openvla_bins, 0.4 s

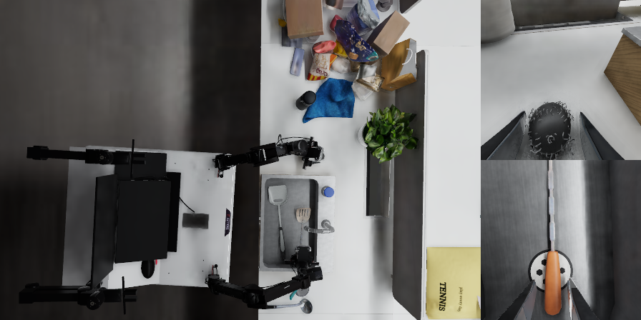R 308 482 1986, 5 -38 92, 100 6 -3, 35. L 408 -18 1989, 87 23 43, -25 97 -1, 59. Camera 2000, 1 1 -100

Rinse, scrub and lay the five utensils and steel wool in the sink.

128 127 131 128 128 128 104 128 128 128 128 128 128 168
